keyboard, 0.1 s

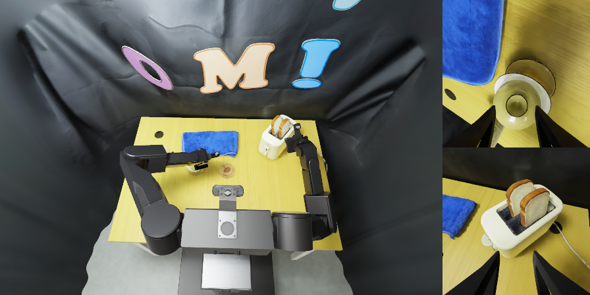R 327 1000 670, -19 61 77, 97 0 24, 37. L -147 1161 632, -22 92 33, 29 38 -88, 45. Camera 1264, -1 85 53, 100 1 0

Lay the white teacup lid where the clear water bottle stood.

R> x1 L> w1
